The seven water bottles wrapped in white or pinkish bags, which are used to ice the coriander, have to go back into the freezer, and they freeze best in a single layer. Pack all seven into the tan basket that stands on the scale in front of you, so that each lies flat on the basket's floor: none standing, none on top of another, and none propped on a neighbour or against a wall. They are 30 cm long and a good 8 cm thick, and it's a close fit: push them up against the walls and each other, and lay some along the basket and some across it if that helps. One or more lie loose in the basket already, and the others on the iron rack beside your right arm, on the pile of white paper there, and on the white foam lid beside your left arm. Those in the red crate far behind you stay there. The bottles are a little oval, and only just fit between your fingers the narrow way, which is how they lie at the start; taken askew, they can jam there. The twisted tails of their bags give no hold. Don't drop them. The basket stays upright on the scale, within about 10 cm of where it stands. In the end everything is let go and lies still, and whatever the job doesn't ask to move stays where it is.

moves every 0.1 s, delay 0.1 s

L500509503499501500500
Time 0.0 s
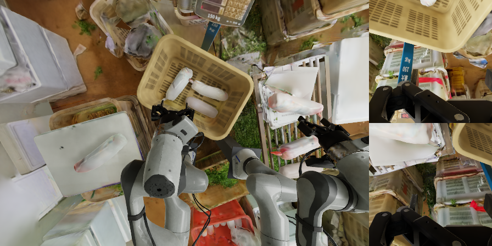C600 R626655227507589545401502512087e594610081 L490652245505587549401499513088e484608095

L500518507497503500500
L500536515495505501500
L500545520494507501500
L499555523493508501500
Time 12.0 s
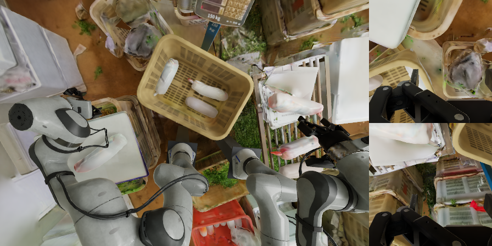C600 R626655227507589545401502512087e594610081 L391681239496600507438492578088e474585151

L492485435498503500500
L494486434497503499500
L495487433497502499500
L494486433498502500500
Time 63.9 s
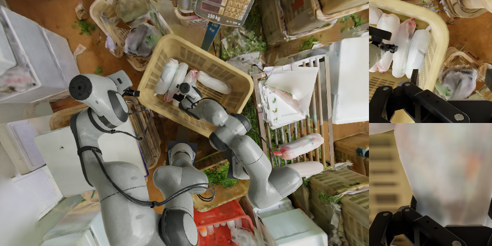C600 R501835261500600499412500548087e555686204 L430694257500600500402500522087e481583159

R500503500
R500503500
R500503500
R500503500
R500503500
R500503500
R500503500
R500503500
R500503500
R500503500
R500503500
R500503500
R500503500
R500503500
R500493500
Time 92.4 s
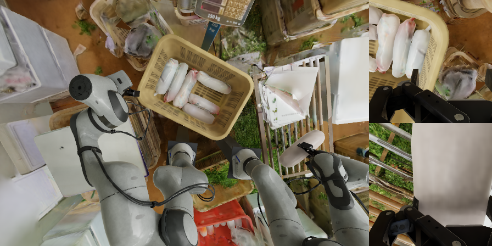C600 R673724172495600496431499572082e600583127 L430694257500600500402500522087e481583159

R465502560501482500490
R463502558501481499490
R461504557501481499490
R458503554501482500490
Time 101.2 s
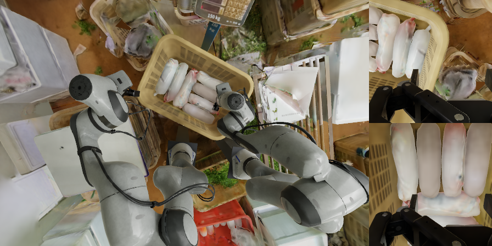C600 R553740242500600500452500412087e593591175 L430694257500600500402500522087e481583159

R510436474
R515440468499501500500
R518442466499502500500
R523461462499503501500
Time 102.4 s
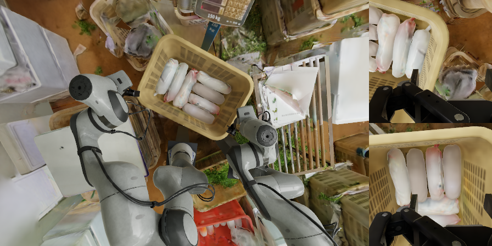C600 R566709217500600499446499416087e598586118 L430694257500600500402500522087e481583159

hold
hold
hold
hold
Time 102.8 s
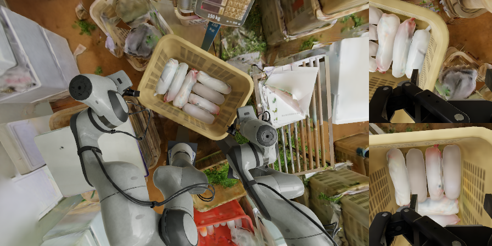C600 R566709217500600499446499416087e598586118 L430694257500600500402500522087e481583159

hold
hold
hold
hold
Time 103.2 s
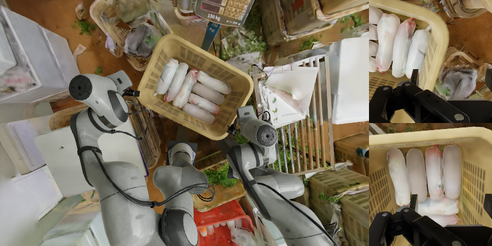C600 R566709217500600499446499416087e598586118 L430694257500600500402500522087e481583159

hold
hold
hold
hold
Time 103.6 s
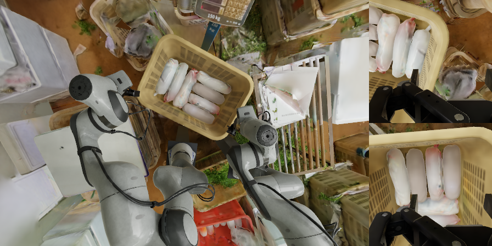C600 R566709217500600499446499416087e598586118 L430694257500600500402500522087e481583159

done
